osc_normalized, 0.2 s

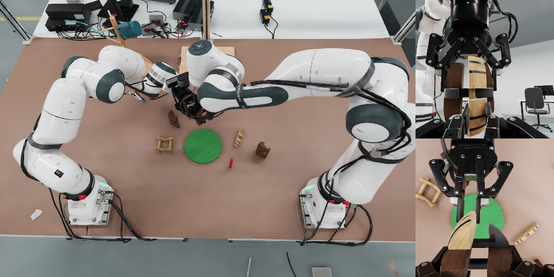R 260 6 268, 0 0 -100, 51 -86 0, 83. L 290 42 239, -84 -45 32, -47 88 0, 24. Camera -281 -27 1123, 44 2 -90, 2 -100 -1

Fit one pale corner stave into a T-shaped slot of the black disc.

[0.000, 0.000, -0.003, -0.004, 0.000, 0.000, 0.02, -0.030, -0.022, 0.001, 0.000, 0.000, 0.000, 1.00]
